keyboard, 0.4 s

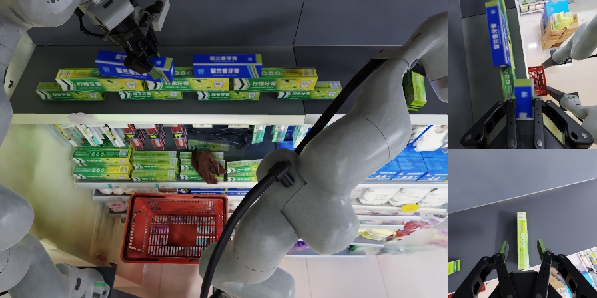R 582 585 612, 16 77 62, 97 0 -25, 70. L -165 522 549, 41 91 -2, -12 2 -99, 35. Camera 1175, 0 86 51, 100 0 0

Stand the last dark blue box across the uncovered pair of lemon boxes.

L> d4 f12 w24 k2 q2 l2 x34
